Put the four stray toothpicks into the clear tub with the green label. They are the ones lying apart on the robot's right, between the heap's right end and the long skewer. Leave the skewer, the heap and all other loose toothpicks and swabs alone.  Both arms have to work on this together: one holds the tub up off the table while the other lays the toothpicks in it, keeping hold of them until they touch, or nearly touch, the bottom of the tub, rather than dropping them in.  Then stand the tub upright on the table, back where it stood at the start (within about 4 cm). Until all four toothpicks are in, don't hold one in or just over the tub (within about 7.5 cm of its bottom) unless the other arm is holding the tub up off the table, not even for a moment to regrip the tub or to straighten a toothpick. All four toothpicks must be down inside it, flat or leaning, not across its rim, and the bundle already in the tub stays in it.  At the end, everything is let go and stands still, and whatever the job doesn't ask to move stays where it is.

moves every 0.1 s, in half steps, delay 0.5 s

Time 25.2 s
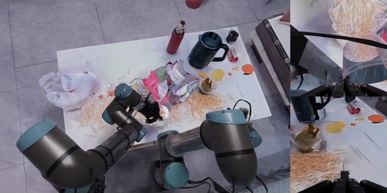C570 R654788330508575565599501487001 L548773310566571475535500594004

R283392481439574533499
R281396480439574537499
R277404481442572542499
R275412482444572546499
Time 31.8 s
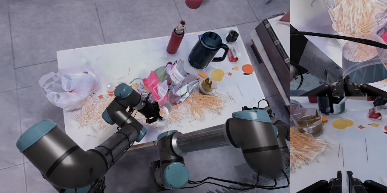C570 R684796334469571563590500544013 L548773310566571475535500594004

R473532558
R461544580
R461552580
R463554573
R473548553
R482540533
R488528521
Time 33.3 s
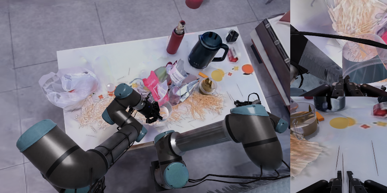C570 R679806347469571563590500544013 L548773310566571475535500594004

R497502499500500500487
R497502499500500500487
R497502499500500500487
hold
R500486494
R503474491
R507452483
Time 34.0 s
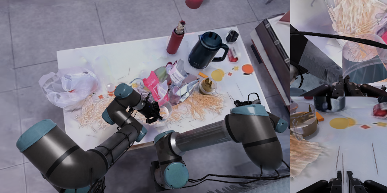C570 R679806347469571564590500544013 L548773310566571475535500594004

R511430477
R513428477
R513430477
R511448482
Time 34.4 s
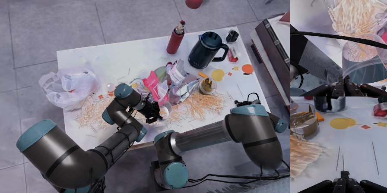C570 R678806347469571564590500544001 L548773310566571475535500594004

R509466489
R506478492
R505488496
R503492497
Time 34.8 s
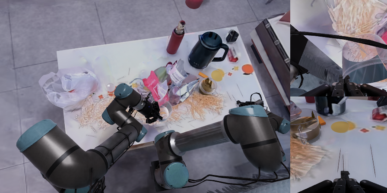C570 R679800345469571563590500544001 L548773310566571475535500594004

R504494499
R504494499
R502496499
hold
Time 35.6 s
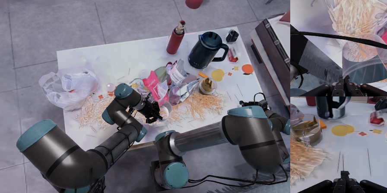C570 R680795343469571563590500544001 L548773310566571475535500594004

R487488498497504499500
R476472497495508497500
R445438493486520496500
R419406491479530492500
R386382485470544491500
R359366481463554489500
R337368478457566491500
R319374476453572490500
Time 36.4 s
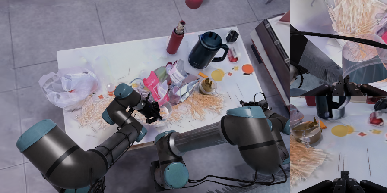C570 R679793343471572563591500542001 L548773310566571475535500594004

R305388472448580496500
R296400471447584499500
R291408466444586504500
R286414465444588508500
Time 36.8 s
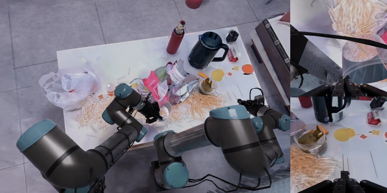C570 R667780341483580558596501528001 L548773310566571475535500594004

R284416464443588513500
R281416463445590518500
R282418465446588522500
R280422465447586526500
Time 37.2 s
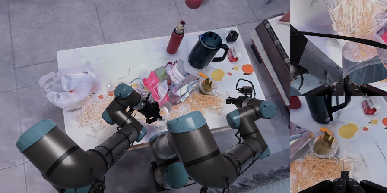C570 R641764338502592539600502492001 L548773310566571475535500594004

R280432465451584531500
R280442465453580537500
R280454465456576540500
R281466467459572543500
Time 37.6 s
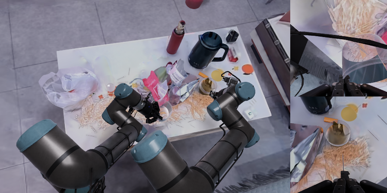C570 R619756335506598518592502460001 L548773310566571475535500594004

R283480469464568545500
R286494472469566546500
R322534477476556542500
R353572481482546533500
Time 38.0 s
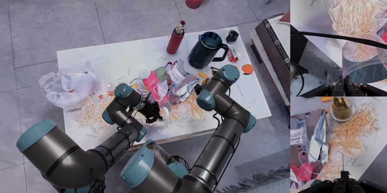C570 R592747331495600497572502430001 L548773310566571475535500594004

R401606487487530523500
R438630491492518515500
R466642494494510508500
R482648497497504505500
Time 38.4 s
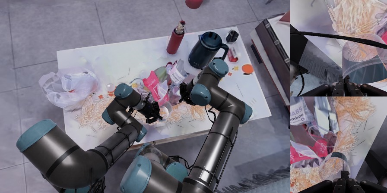C570 R567745328474596487548501412001 L548773310566571475535500594004

R491630497
R495610497
R495574497
R497546499
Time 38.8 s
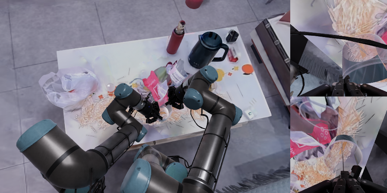C570 R553755326462591486534500406001 L548773310566571475535500594004

R497526499
R497514499
R497508499
R497504499
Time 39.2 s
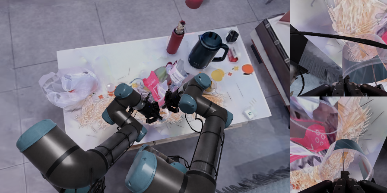C570 R552771326460591486533500406001 L548773310566571475535500594004

hold
hold
hold
hold
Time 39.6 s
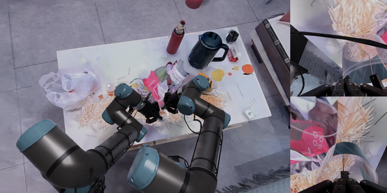C570 R551775326460591486533500406001 L548773310566571475535500594004

hold
R500498500500500500514
R500498500500500500512
R503480501500500500512
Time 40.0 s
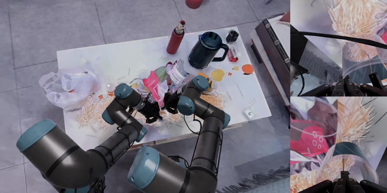C570 R551776325460591486533500406001 L548773310566571475535500594004

R505460503500500500512
R518420504501498497500
R534386506502494493500
R587396509510478480500
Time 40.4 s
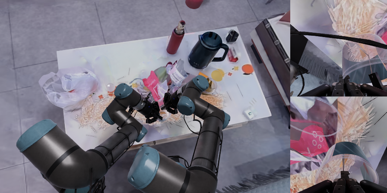C570 R551776325460591486533500406001 L548773310566571475535500594004

R637416512515462468500
R682450516523448456500
R712476516529438448500
R730500519535430446500
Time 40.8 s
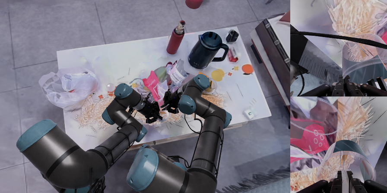C570 R552771326460591485534500406012 L548773310566571475535500594004

R736514519539426447500
R738530518542422450500
R738540518546418453500
R735548517549416458500
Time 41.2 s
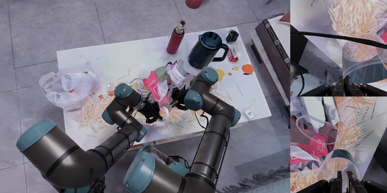C570 R565761327472595486546501411012 L548773310566571475535500594004

R733554518553414462500
R731558516557414468500
R729560517558412472500
R726564516560412478500
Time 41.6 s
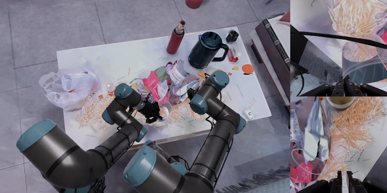C570 R596763330498600501574502433012 L548773310566571475535500594004

R726568516562414484500
R720580516562416490500
R718590514563420494500
R702602513559426499500
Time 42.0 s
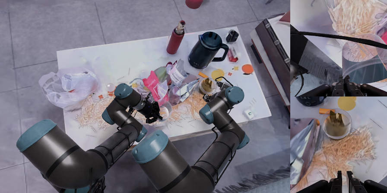C570 R621769333507597521591502459012 L548773310566571475535500594004

R687614510556432503500
R652602507544446505500
R620590505535460505500
R578562501523474505500
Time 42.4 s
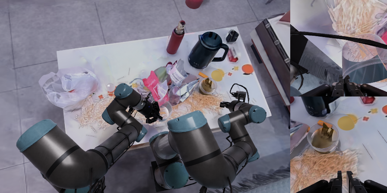C570 R647777336500589546600502496012 L548773310566571475535500594004

R547540501514486504500
R525522500507492502500
R513512500
R508506499
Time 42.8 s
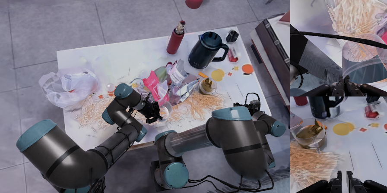C570 R669790337483576562597501525012 L548773310566571475535500594004

R506502498
R504502499
hold
hold
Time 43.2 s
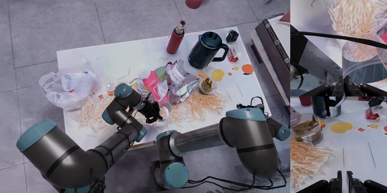C570 R676795338476571566594500533012 L548773310566571475535500594004

hold
hold
R492506515
R487516532
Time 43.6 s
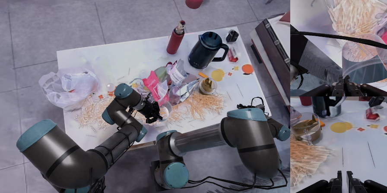C570 R677796338476571566594500534012 L548773310566571475535500594004

R475530559
R467542585
R468550582
R470554575
R478548554
R485540537
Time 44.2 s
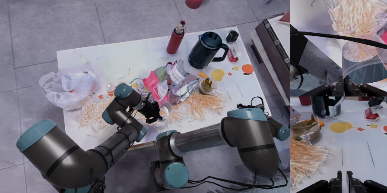C570 R677797339476571566594500534012 L548773310566571475535500594004

R490528522
R494518513
R496510506
R497504503
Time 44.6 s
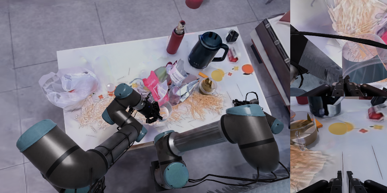C570 R674802348476571566594500534012 L548773310566571475535500594004

hold
hold
hold
R497500499500500500488
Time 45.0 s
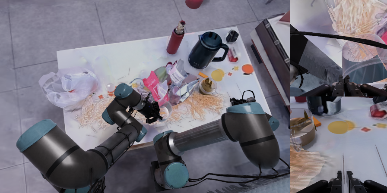C570 R672806351476571566594500534012 L548773310566571475535500594004

R497500499500500500488
R497500499500500500488
hold
R499484492
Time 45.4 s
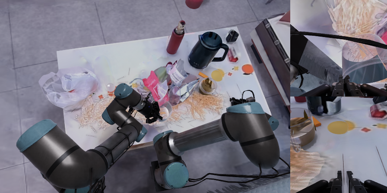C570 R672806352476571567594500534012 L548773310566571475535500594004

R500468487
R504446480
R508428474
R510426473
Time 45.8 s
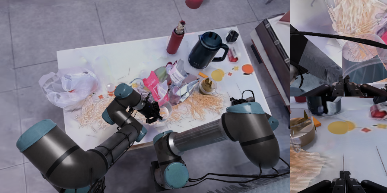C570 R672806352476571567594500534002 L548773310566571475535500594004

R510430473
R508448480
R506464487
R506478492
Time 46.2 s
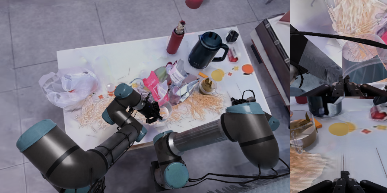C570 R672804351476571567594500534001 L548773310566571475535500594004

R504486494
R503490495
R503492497
R503492497
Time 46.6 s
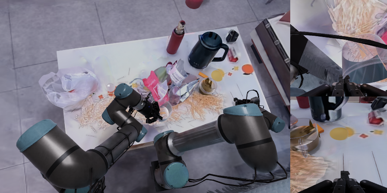C570 R673796348476571567594500534001 L548773310566571475535500594004

R501496497
hold
hold
hold
